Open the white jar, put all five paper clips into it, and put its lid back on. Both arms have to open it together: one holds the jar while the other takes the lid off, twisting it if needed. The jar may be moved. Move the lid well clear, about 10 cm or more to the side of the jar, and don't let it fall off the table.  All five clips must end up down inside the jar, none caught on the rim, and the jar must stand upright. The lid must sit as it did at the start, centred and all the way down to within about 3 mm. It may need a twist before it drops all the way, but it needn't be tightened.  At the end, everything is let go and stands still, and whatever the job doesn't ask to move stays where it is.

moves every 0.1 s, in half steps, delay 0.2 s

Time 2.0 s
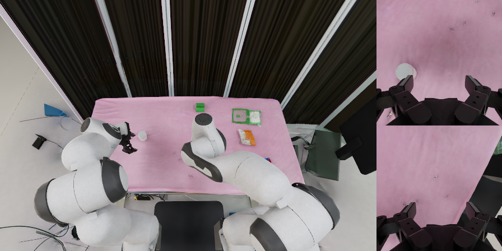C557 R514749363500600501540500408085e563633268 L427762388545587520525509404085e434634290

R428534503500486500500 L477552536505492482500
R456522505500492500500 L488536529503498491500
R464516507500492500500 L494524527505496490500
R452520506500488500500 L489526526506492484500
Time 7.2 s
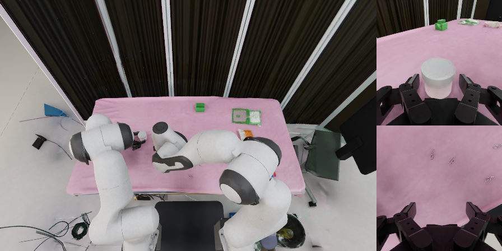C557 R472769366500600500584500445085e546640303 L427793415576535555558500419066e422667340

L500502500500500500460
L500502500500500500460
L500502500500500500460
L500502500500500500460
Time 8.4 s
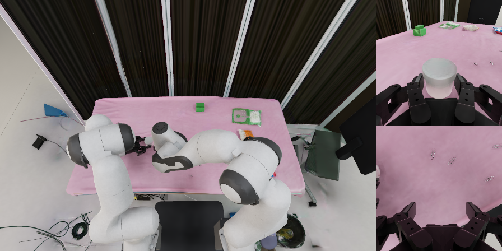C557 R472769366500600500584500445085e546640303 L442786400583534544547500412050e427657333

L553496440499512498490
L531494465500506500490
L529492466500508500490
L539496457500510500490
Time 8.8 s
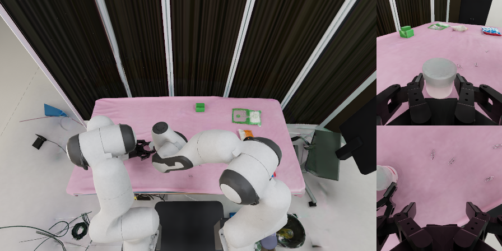C557 R472769366500600500584500445085e546640303 L450785391586534539541500409050e429655330

L554498442500512500490
L550498445500512500490
L546498451500514500490
L536498460500512500490
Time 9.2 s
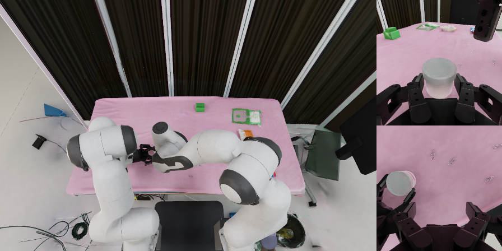C557 R472769366500600500584500445085e546640303 L459785382589534532534500406050e431652328

L535502458501512502490
L536504460501516502490
L527504471500512500490
L519508480500510500490
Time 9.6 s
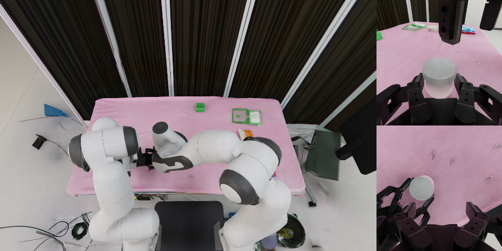C557 R472769366500600500584500445085e546640303 L467787373591534522524500403050e433652328

L515512479500512500490
L517512480500512500490
L514510490502512499490
L509510489500512500490
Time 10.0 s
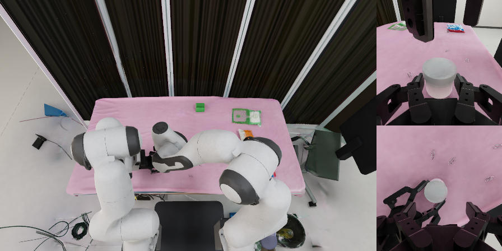C557 R472769366500600500584500445085e546640303 L470789369593535515516500401050e434653329

L509512489499512498490
L505504496499506498490
L505504496499508498490
L504504493500512500490
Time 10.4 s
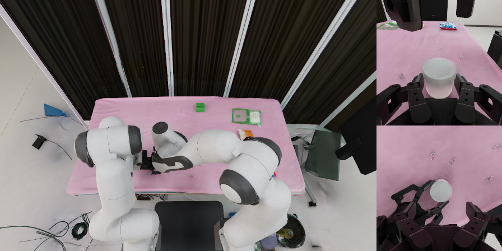C557 R472769366500600500584500445085e546640303 L472791367594534509509500400050e435655332

L506508492500514500490
L503508497500506500490
L502508499
hold
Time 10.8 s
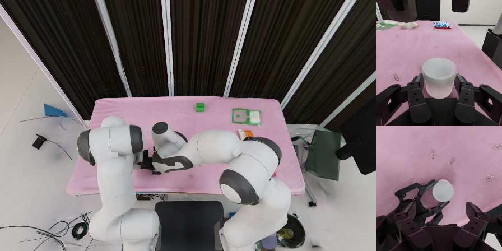C557 R472769366500600500584500445085e546640303 L473793366594535502502500400050e435657334

hold
hold
hold
R507528502500500500486 L500502500500500500514
R511552503500500500486 L500502500500500500513
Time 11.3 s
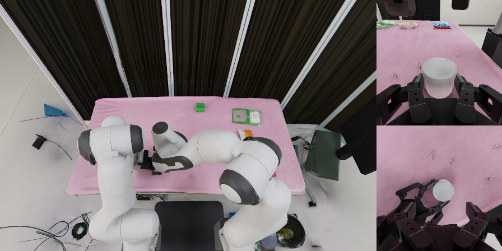C557 R472769366500600500584500445085e546640304 L473793366594534502503500400049e435657334

R511550503500502500489 L500502500500500500513
R507534502 L502498499500500500507
R502522501 L500496500
R504530501
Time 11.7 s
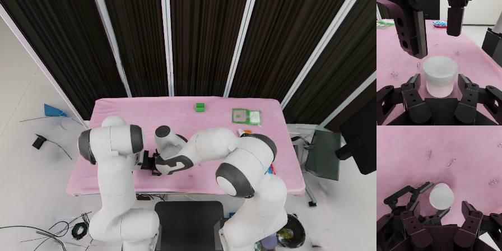C557 R473778366500600500583500444071e544642309 L473794366594535502502500400062e435658335

R504528501
R503516503 L504502499
R500512500 L506504500
R500516500 L507506502
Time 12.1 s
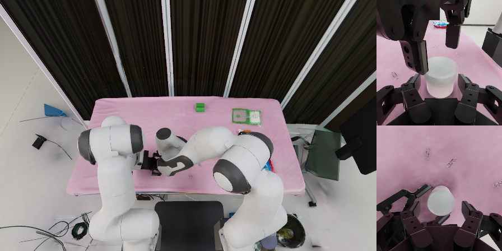C557 R474783366500600500583500444071e543644312 L473794366594535503503500400062e435658335

R501516502 L507510502
R501514502 L507512502
R501512502 L507510502
R500510500 L504508501
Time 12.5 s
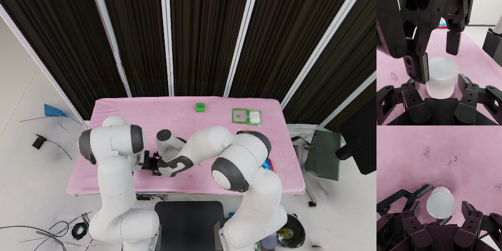C557 R474786366500600500583500444071e542645313 L474795366594534503503500400062e435658335

R501504502 L501504502
L501504502
L501504502
L500504500
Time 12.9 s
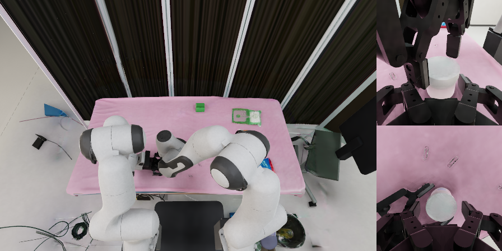C557 R474787366500600500583500444071e542646314 L475795366594534503503500400062e435659336

hold
hold
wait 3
R500498500500500500460 L500500500499500498460
R500498500500500500460 L500500500500500500460
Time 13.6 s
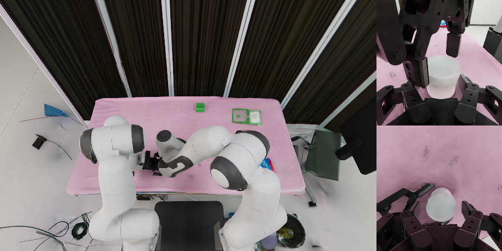C557 R474787366500600500583500444071e542646314 L475796366594535502503500400062e435659336

R500500500500500500460 L500500500500500500460
R499500498500500500460 L500500500500500500460
R499500498500500500460 L500500500500500500460
R499500498500500500460 L500500500500500500460
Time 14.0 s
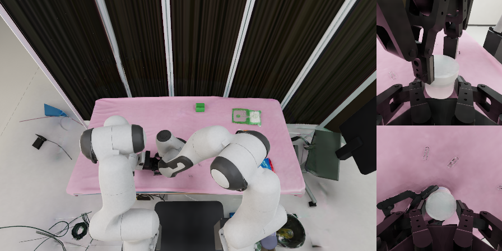C557 R474787367500600500583500444051e542646314 L475796366594534502503500400045e435659336

R499500498500452500460 L500500500500500500460
R499500498500406500490
R500500500498394501490
R501500502498394501490
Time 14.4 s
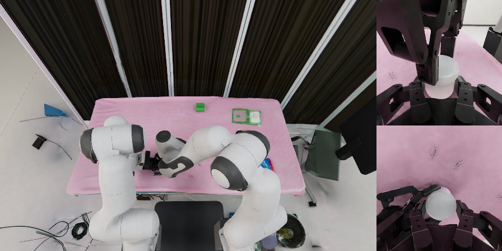C557 R474787366501600501597500478051e543646315 L475796366594534502503500400045e435659336

R500500500498394501490
R500500500498396501490
R500502500498416501490
R500502500498434499490
